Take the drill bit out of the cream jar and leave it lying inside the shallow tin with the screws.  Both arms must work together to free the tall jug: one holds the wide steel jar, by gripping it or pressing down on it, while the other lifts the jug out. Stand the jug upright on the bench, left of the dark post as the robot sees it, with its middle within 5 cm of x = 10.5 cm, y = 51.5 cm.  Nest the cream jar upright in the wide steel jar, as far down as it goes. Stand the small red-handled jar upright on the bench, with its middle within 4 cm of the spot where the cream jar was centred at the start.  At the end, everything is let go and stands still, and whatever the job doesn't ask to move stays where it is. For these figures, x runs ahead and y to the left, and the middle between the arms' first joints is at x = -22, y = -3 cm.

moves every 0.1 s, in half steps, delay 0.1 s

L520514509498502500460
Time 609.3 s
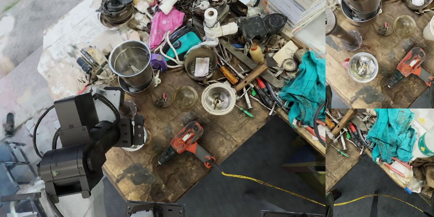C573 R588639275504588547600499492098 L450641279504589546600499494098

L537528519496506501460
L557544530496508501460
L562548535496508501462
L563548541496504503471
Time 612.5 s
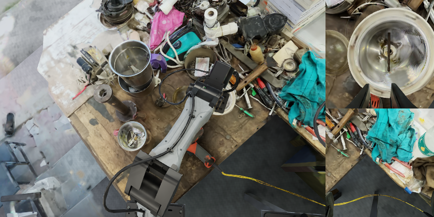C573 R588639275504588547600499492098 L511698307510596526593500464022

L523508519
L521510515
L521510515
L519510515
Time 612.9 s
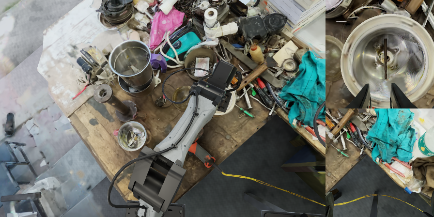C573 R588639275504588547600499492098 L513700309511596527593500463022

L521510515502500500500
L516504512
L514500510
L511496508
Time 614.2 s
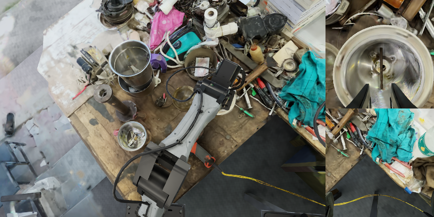C573 R588639275504588547600499492098 L516702311511595528593500463022

hold
L502518502
L505536505
L508552511498502500500
L512560514
L513562516
L513560518
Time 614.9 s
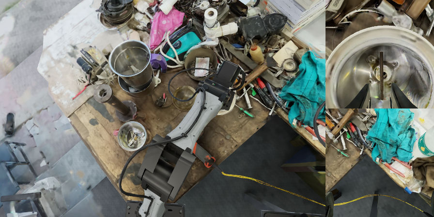C573 R588639275504588547600499492098 L516709312510596526593500463022

L511552517
L508546513
L506538511
L505536509
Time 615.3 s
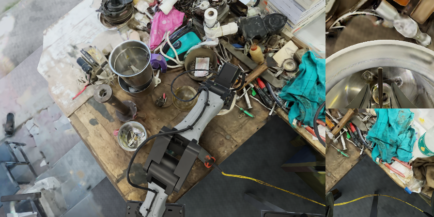C573 R588639275504588547600499492098 L518716315510596526593500463022

L503526506
L500518502
L500510500
L500508500
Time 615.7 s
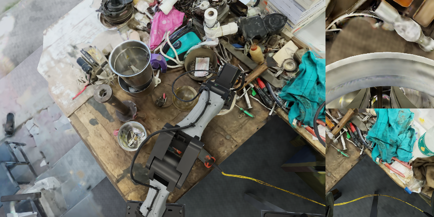C573 R588639275504588547600499492098 L518719316510596527593500463022

L498508498
L497508496
L497508496500502500479
L495510495500502500479
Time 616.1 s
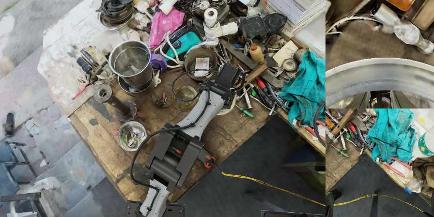C573 R588639275504588547600499492098 L519719316511595528593500463015

L495506495498502500493
L495506493
L495506493
L495506493
L495478493
L497452492
L497420496
L498388502
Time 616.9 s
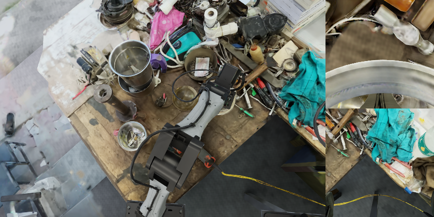C573 R588639275504588547600499492098 L519719316511595528593500463004

L490358530504500497497
L482342553509500495497
L467370572513498494497
L458412579513496494497
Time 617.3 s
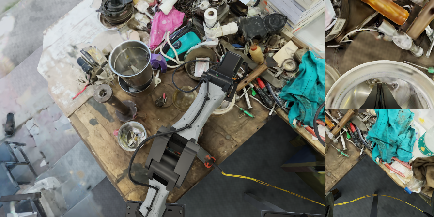C573 R588639275504588547600499492098 L519706322511595529593501463004

L455456576512496496497
L470484551
L476504554504500497497
L478504566508500497497
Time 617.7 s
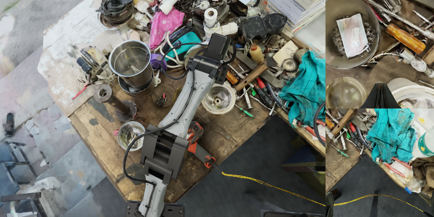C573 R588639275504588547600499492098 L512699334512593536594501466004

L472496583511498494497
L477488572511498492497
L479494574513498492497
L485504575513500492497
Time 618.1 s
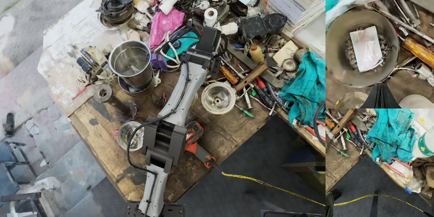C573 R588639275504588547600499492098 L507702344511592539595502469004

L489514587515500492497
L491510572513500492497
L495524557511500492497
L503534548511500492497
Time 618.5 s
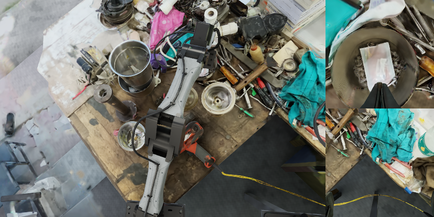C573 R588639275504588547600499492098 L504708353511590542596502471004

L510546551513502492497
L511532545511502492497
L510526541511502492497
L510514541513502492497
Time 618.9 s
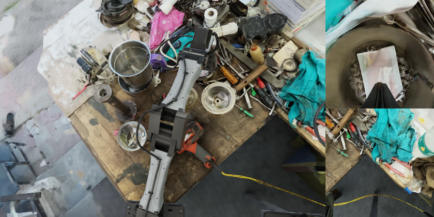C573 R588639275504588547600499492098 L504720356511591541596502471004

L510502541515502492497
L508504539513502492497
L507506535511502494497
L507504533509502495497
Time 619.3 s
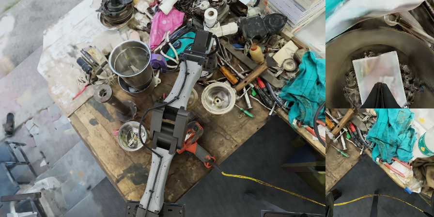C573 R588639275504588547600499492098 L505725358512590543596501470004

L505496530509500495497
L504492528509500495497
L504490526509500495497
L504494526509500495497
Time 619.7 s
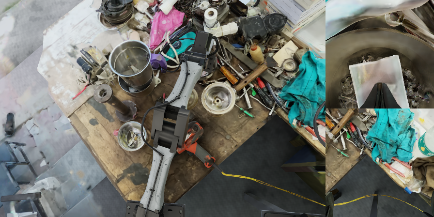C573 R588639275504588547600499492098 L505728359512590543595501470004

L504500524509500495497
L504502524507500495497
L503498522507500495497
L503496520505500495497
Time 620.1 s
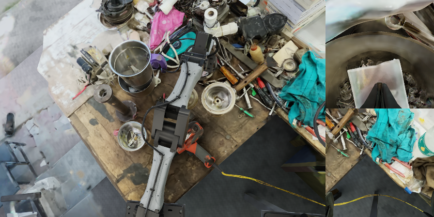C573 R588639275504588547600499492098 L505730360512589544595501470004

L503488520507500495497
L503482522507500495497
L503482520507500495497
L503482520507500495497
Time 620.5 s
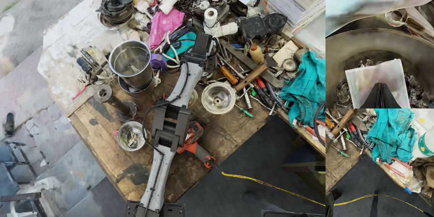C573 R588639275504588547600499492098 L505731360512589544595501470004

L500484516507500495497
L500488514505500495497
L501492508
L503494504
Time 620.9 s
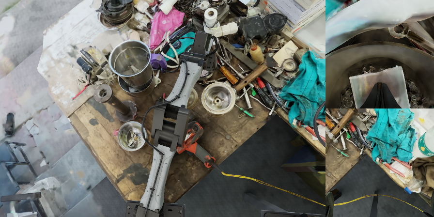C573 R588639275504588547600499492098 L505729362514588546596500471004

L504498501
hold
hold
hold
L502502498500500500517
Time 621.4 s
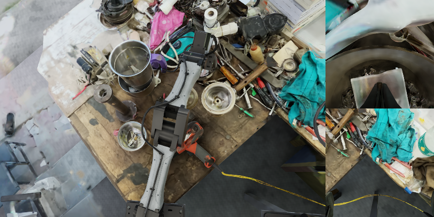C573 R588639275504588547600499492098 L505729363514587546596500471004

L502502498500500500517
L502502498500500500513
L501502496
L499504496
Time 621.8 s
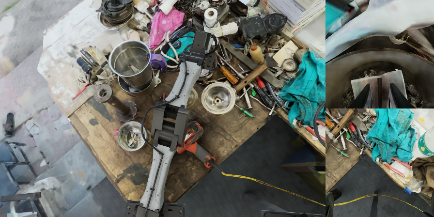C573 R588639275504588547600499492098 L505728363515587547596500471019

L499504496
R473510506506494501460 L495476483
R445522513511490504460 L492448473
R447520512511490504460 L492440473
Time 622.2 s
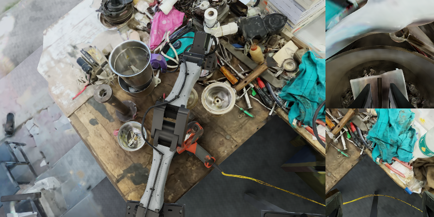C573 R586641275503588547600500494070 L505730362514588546596500471019

R442514517519492503460 L490400477
R439510524525492504460 L488380476506500499500
R423520526525488506470 L485366470508498499500
R445508525523494507485 L490378477508500499500
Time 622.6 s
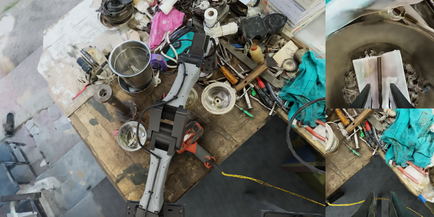C573 R575647276497586550600502504009 L503724357514589544596500471019

R448504530523496507500 L484382474508498499500
R442508531525496506500 L475392467508496499500
R426516530527492506500 L466394453506494499500
R447508524523496507500 L471402468508494499500
